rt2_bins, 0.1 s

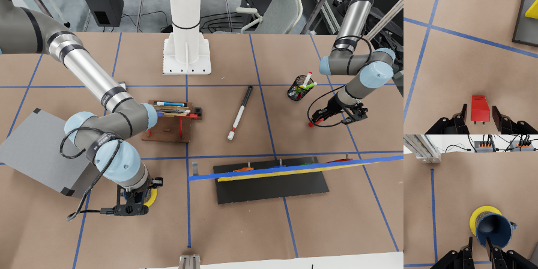R 739 -155 131, 2 -5 -100, -2 -100 4, 30. L 454 613 57, 0 0 -100, 25 -97 0, 54. Camera 849 3 804, -41 7 -91, 6 100 5

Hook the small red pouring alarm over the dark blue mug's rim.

0 126 130 129 130 128 128 165 128 128 128 128 128 128 110
